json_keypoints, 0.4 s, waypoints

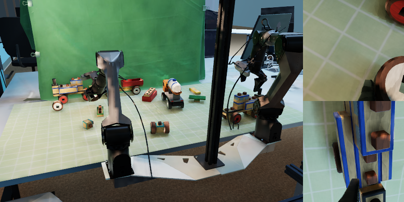R 184 -358 165, 25 -9 -96, 97 5 24, 84. L 557 311 52, 58 26 -77, 48 -88 6, 51. Camera -689 424 499, 88 -31 -36, -33 -94 0
{"right": {"points": [154.0, -347.3, 280.8, 133.6, -360.4, 152.4, 233.9, -355.4, 177.7]}, "left": {"points": [487.7, 279.6, 144.3, 574.2, 279.6, 53.9, 540.5, 341.9, 49.5]}}

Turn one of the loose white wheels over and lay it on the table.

{"right": {"points": [147.5, -336.6, 292.3, 141.6, -333.0, 161.8, 236.6, -351.7, 198.0]}, "left": {"points": [458.0, 228.3, 174.6, 529.8, 213.6, 75.1, 502.4, 265.2, 65.3]}}
